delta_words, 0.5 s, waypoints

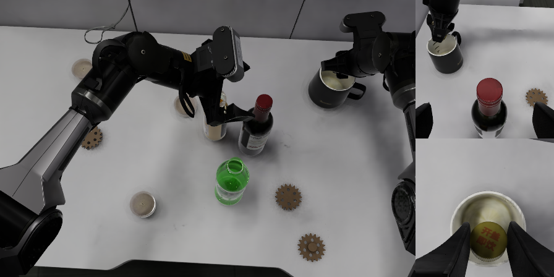R 296 728 433, -5 91 41, 99 1 10, 30. L 62 597 304, 77 64 7, 6 3 -100, 86. Camera 865, 0 94 34, 100 0 0

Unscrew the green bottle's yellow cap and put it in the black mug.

R right 1 up 1 away 1 tipaway 0 close 30 L right 6 up 8 near 2 tipnear 2 cw 2 tipright 3 open 1
